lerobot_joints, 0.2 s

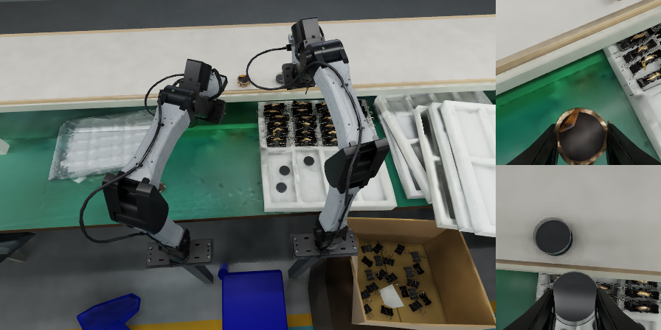R joints 12 104 119 -72 5 5, 428 -153 309, 56 4 -83, 9 -100 2, 34. L joints -19 87 87 -54 4 4, 369 91 260, 54 -26 -80, -42 -91 1, 41. Camera -190 24 918, 48 -3 -88, -6 -100 0
{"right_j1.pos": 12.1, "right_j2.pos": 103.5, "right_j3.pos": 119.2, "right_j4.pos": -72.2, "right_j5.pos": 4.7, "right_j6.pos": 5.3, "right_grip.pos": 34, "left_j1.pos": -19.2, "left_j2.pos": 87.1, "left_j3.pos": 87.2, "left_j4.pos": -53.8, "left_j5.pos": 3.8, "left_j6.pos": 4.2, "left_grip.pos": 42}

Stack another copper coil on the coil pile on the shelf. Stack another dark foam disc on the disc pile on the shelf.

{"right_j1.pos": 12.7, "right_j2.pos": 111.3, "right_j3.pos": 133.0, "right_j4.pos": -77.1, "right_j5.pos": -0.1, "right_j6.pos": -0.5, "right_grip.pos": 30, "left_j1.pos": -23.3, "left_j2.pos": 102.1, "left_j3.pos": 113.1, "left_j4.pos": -61.5, "left_j5.pos": 1.4, "left_j6.pos": 1.3, "left_grip.pos": 36}
